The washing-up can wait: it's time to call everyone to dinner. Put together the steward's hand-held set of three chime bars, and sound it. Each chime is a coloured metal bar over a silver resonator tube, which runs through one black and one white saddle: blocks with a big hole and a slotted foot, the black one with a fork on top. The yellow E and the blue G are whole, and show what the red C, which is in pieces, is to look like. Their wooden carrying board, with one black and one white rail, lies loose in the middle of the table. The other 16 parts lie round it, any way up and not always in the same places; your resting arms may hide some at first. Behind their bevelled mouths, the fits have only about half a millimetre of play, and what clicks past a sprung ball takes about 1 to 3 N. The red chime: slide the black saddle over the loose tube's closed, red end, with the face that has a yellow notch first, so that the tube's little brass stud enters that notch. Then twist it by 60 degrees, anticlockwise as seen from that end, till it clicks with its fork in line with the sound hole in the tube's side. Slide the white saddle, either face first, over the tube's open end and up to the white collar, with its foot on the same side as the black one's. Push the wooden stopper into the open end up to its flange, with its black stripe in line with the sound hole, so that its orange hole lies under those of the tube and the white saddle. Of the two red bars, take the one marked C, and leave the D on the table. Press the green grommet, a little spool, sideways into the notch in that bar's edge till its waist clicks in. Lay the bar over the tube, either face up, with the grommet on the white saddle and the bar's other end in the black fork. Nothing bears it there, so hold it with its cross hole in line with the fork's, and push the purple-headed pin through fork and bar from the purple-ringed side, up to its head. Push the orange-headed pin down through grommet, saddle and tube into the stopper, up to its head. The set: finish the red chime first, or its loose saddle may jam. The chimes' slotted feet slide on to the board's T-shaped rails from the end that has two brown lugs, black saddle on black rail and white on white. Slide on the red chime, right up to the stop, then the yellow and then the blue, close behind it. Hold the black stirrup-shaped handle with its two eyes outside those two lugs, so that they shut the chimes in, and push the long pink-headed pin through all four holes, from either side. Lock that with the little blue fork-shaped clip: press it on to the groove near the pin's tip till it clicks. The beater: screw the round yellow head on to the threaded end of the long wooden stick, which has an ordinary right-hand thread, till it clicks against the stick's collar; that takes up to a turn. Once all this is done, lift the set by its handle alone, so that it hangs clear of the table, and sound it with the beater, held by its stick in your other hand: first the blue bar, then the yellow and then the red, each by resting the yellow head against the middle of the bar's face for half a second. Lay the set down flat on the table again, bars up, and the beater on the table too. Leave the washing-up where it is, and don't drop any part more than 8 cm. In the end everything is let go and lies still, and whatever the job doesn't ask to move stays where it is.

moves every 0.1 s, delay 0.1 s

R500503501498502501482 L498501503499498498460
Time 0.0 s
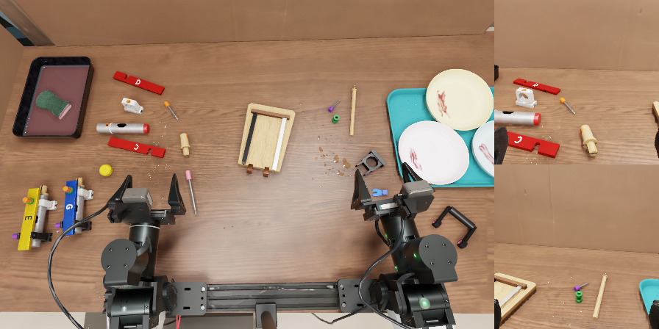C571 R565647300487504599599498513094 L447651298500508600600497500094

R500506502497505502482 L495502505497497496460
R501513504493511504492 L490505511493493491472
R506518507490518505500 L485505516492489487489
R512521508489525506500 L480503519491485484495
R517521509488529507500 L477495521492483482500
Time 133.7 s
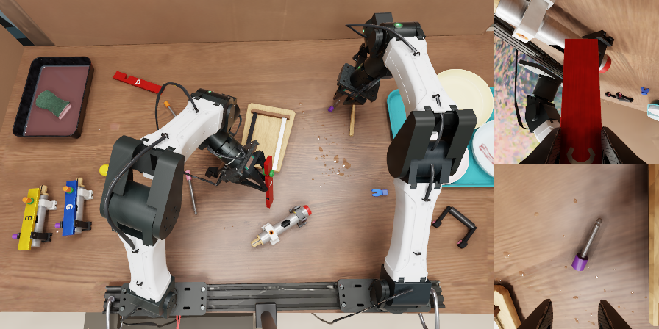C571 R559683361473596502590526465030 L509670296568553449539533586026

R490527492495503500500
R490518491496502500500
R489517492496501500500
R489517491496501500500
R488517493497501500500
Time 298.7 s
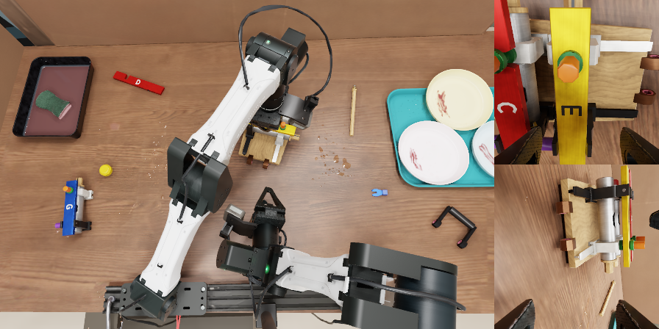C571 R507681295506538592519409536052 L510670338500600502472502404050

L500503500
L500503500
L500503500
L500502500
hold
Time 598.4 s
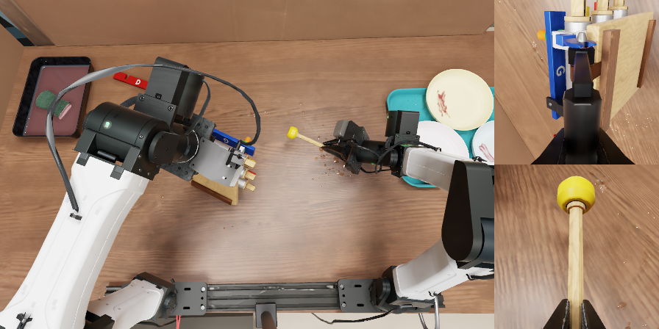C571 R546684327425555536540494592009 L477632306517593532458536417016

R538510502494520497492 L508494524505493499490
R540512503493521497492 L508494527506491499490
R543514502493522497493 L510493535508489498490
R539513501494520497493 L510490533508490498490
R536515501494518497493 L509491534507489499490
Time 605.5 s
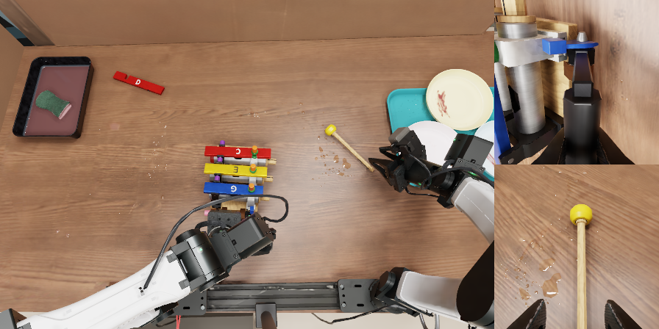C571 R575677318448563558574499567039 L486675277505588547494547412016

L505509504506499500490
L506508506506500500490
L506508507505500500490
L506504508505499501490
L507502508505499501490
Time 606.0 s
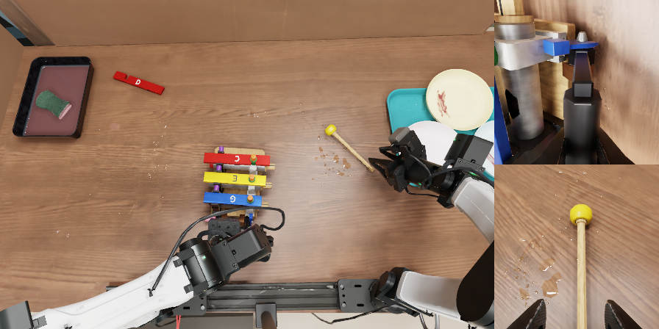C571 R575677318448563558574499567039 L486682275505588548494548413016

L506502508505499500490
L506503509505500501490
L506502509505500501490
L506502509505500501490
L506503509505500501490
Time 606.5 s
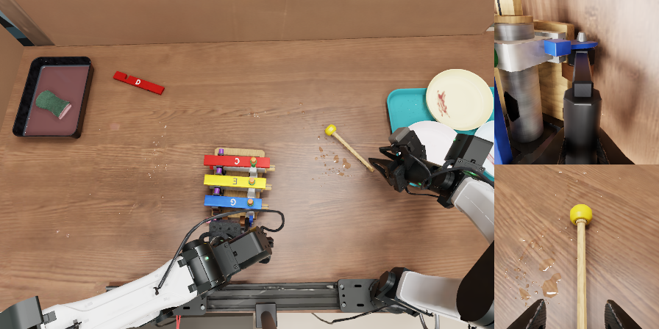C571 R575676318448563558574499567039 L486684274505588548495548413016

L505502509504500501490
L504502508503499501490
L504502507503500502490
L505502507503500502490
L505502507503500502490
L504502507503500502490
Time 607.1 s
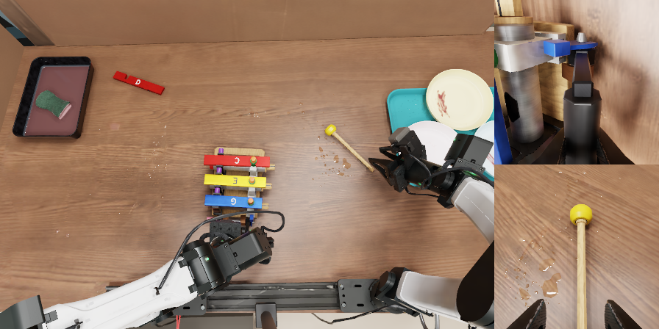C571 R575676318448563558574499567039 L486684274505587549495550413016

L504502507503500501490
L505502507503500501490
L502501503501500501514
L500500500500500500509
L501500501500500500506
L501502500
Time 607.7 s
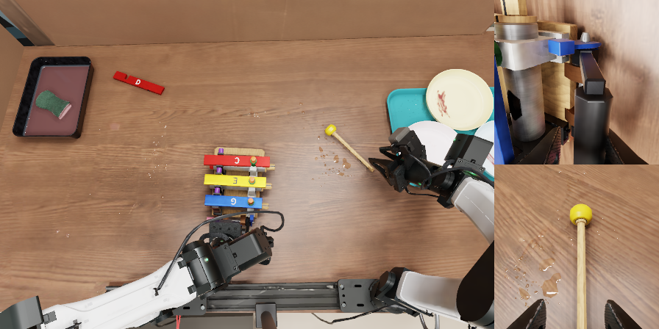C571 R575677318448563558574499567039 L486684275506586550497551414026

L502505497497502503500
L503507494496502504500
L505511489494502503500
L507514486493502503500
L507516485493503502500
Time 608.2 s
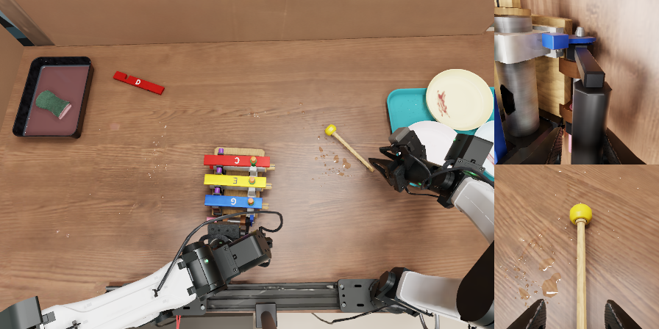C571 R575677318448563558574499567039 L485685273504587549498549413025

L506517486493503502500
L505516488494503502500
L505516490494503502500
L505515492494503501500
L505514492494503502500
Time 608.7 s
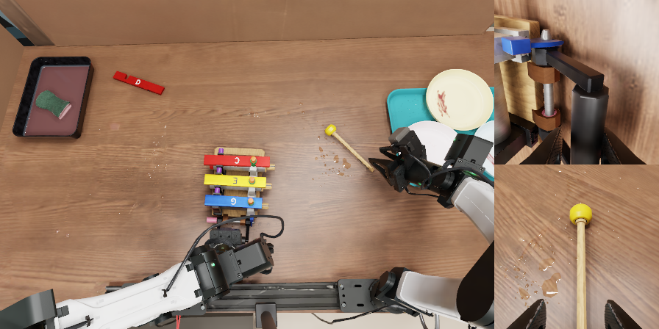C571 R575677318448563558574499567039 L486689269504590544498544410025

L505513493495503502500
L505513493495503502500
L505513493495504501500
L505511494496504502500
L505509495496504502500
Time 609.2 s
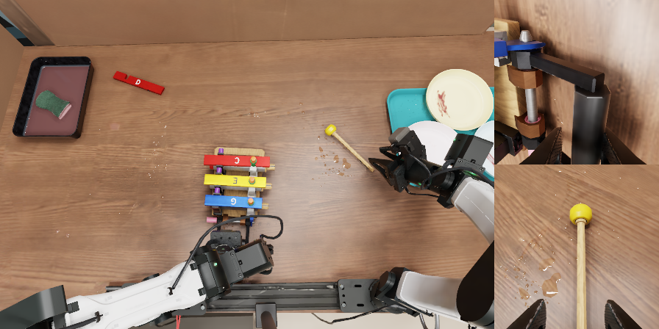C571 R575677318448563558574499567039 L486691268503591541499541409025

L505507496497504502500
L505506497497504501500
L505506497498504501500
L505506497498504501500
L504505498498504502500
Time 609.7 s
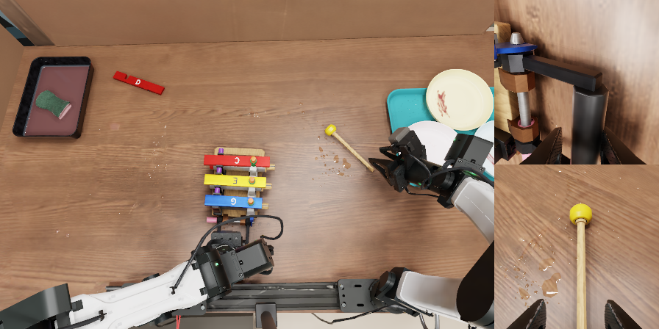C571 R575677318448563558574499567039 L486693267504592539498540408025

L502503498499503502500
L502501499
L503499500
L502499501
L502499501
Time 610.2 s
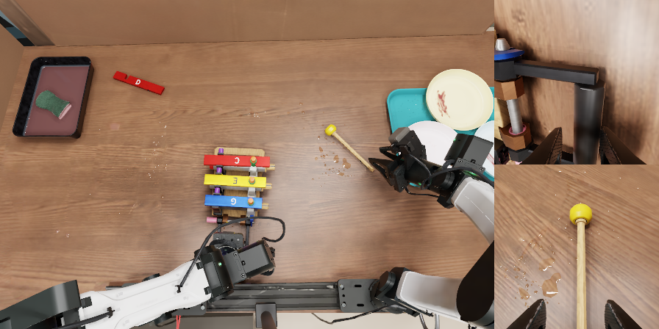C571 R575677318448563558574499567039 L486694266503592538495538408025

L502499501
L502498501
L502498501
L502498501
L502498501
L502498501
L502498502
L502498502
L502498501
L502498501
L501498501
hold
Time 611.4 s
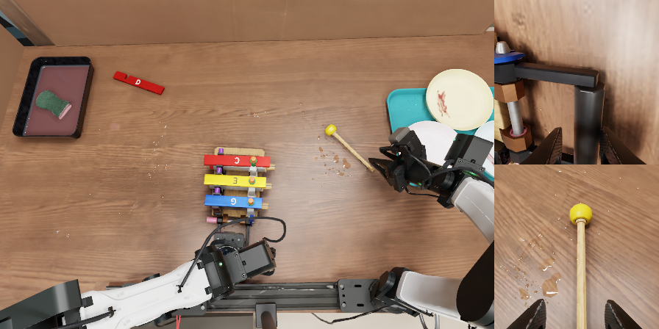C571 R575677318448563558574499567039 L487694266503592538495538408025

hold
L500498500500500500515
L500496499500500500515
L499493497500500500507
L499490496
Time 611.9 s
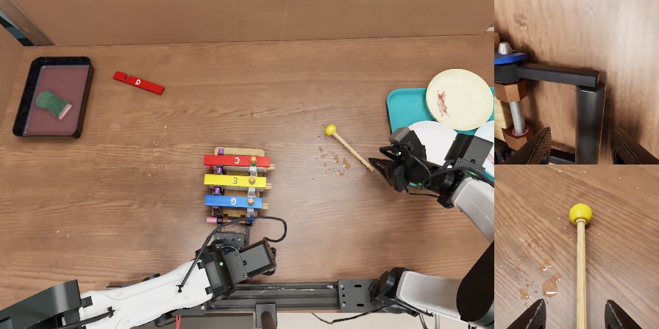C571 R575677318448563558574499567039 L487693266502593538494538408039

L501485496
L501481497
L501474498501498497500
L502468499501498497500
L500463502501497497500
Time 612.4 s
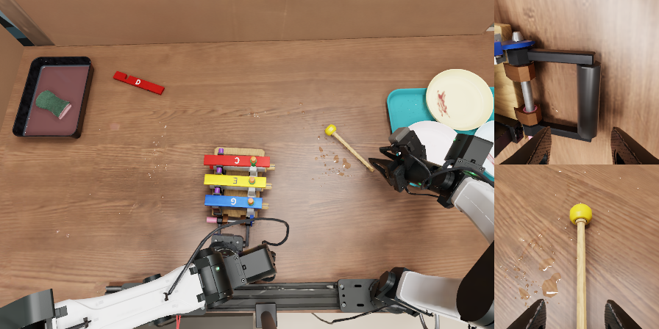C571 R575677318448563558574499567039 L486686264501593537492537408039

L497462506501497497500
L489463514501497497500
L482464521501498497500
L482471519
L486479514500504500500
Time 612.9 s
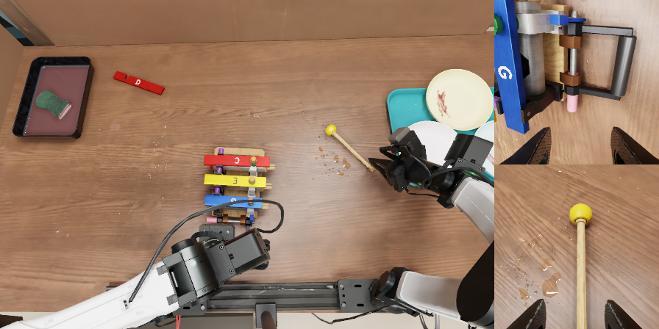C571 R575677318448563558574499567039 L482670269502592539498539408039

L492490506498505501500
L496497501498504501500
L499500498498503500500
L499500498
L499500498
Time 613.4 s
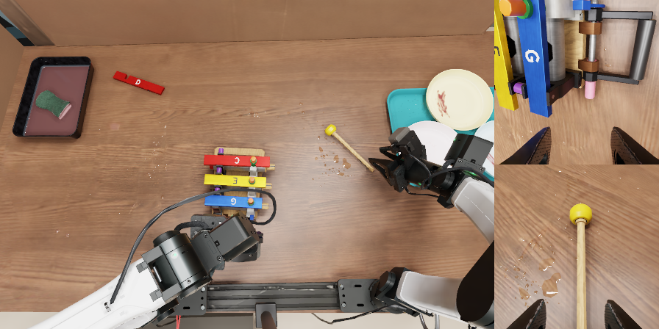C571 R575677318448563558574499567039 L479666272502592540495540408039

L499500498
hold
hold
hold
hold
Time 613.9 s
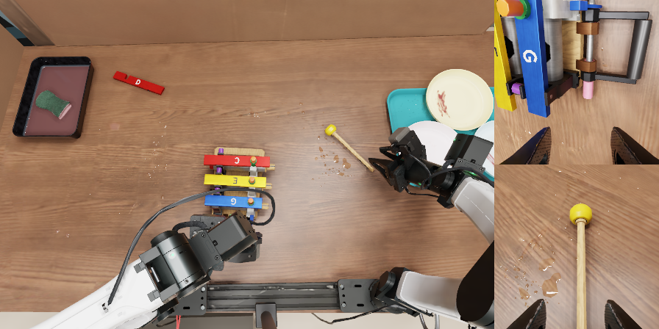C571 R575677318448563558574499567039 L479666272503592539495539408039

hold
hold
hold
hold
hold
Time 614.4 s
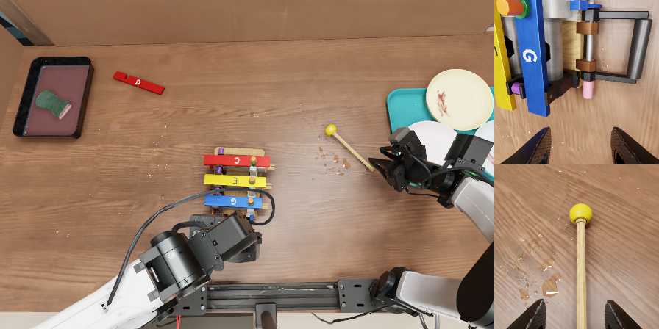C571 R575677318448563558574499567039 L479666272503592538495539408039

hold
hold
hold
hold
hold
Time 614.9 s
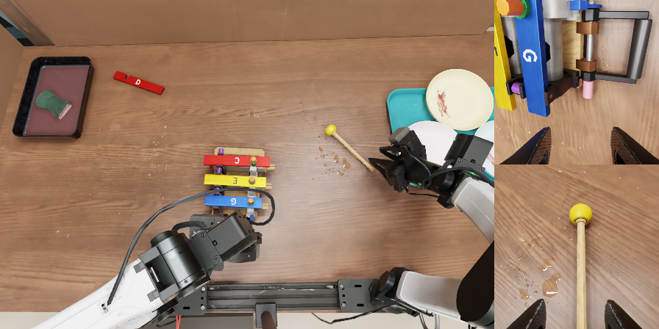C571 R575677318448563558574499567039 L479666272503592538495539408039

hold
hold
hold
hold
hold
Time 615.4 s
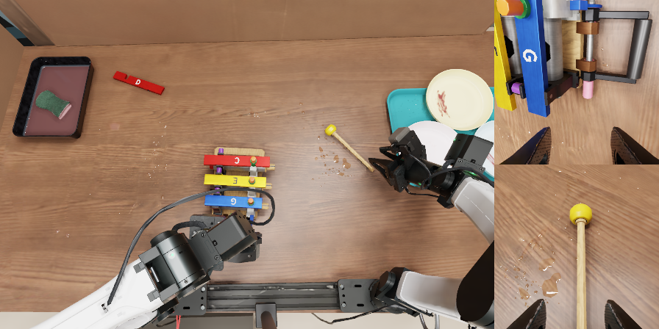C571 R575677318448563558574499567039 L479666272503592538495539408039

done
